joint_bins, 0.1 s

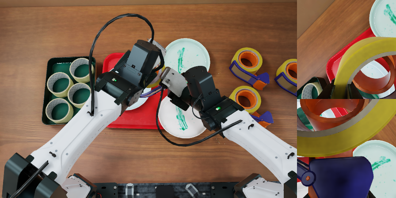R joints 33 83 46 -6 -2 -29, 336 -34 149, 62 42 -67, 75 -56 34, 39. L joints -34 87 70 -32 -21 17, 376 77 225, 71 -3 -71, -48 -75 -45, 12. Camera 27 36 890, 33 1 -94, 0 -100 -2

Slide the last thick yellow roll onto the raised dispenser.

128 128 128 128 128 128 0 130 129 128 129 128 130 0
